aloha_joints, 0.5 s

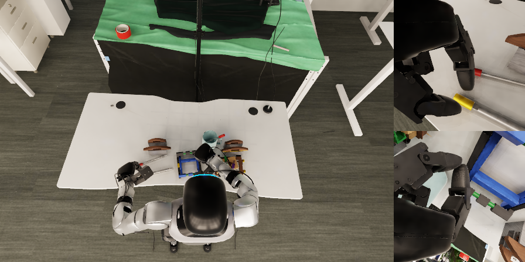R joints -32 -21 51 22 -64 -1 5, 318 -22 37, 18 -11 -98, 53 85 0, 0, tips 5 82 125, 4 88 122, -44 44 62. L joints 7 48 -11 16 12 7 4, 245 282 32, 6 -33 -94, -97 -22 2, 21, tips 17 -67 129, 16 -92 131, -33 -36 59. Camera -133 37 1129, 50 -3 -87, -1 -100 2
[0.117, 0.833, -0.189, 0.280, 0.209, 0.119, 0.070, 0.21, 0.017, -0.067, 0.129, 0.016, -0.092, 0.131, -0.033, -0.036, 0.059, -0.565, -0.372, 0.889, 0.390, -1.110, -0.023, 0.084, 0.00, 0.005, 0.082, 0.125, 0.004, 0.088, 0.122, -0.044, 0.044, 0.062]

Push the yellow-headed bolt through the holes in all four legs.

[0.130, 0.847, -0.168, 0.285, 0.196, 0.117, 0.071, 0.28, 0.017, -0.068, 0.129, 0.016, -0.091, 0.131, -0.033, -0.036, 0.059, -0.569, -0.356, 0.892, 0.402, -1.116, -0.024, 0.081, 0.00, 0.005, 0.081, 0.126, 0.004, 0.088, 0.122, -0.044, 0.044, 0.062]
